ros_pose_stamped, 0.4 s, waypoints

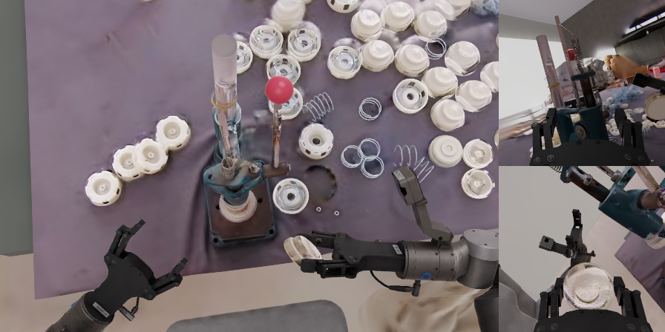R 290 -91 196, 19 98 7, 59 -5 -81, 63. L 323 112 245, 47 -75 46, -74 -62 -26, 72. Camera 224 2 1011, 25 -4 -97, -15 -99 0
right_pose: {position: {x: 0.2896, y: -0.0910, z: 0.1960}, orientation: {x: -0.664, y: -0.148, z: -0.293, w: 0.672}}
right_gripper: {position: 0.0626}
left_pose: {position: {x: 0.3231, y: 0.1123, z: 0.2450}, orientation: {x: 0.410, y: -0.317, z: 0.802, w: 0.298}}
left_gripper: {position: 0.0724}

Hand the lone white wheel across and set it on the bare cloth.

right_pose: {position: {x: 0.2752, y: -0.0300, z: 0.2477}, orientation: {x: -0.550, y: -0.056, z: -0.239, w: 0.798}}
right_gripper: {position: 0.0497}
left_pose: {position: {x: 0.2565, y: 0.0711, z: 0.2311}, orientation: {x: 0.328, y: -0.351, z: 0.810, w: 0.337}}
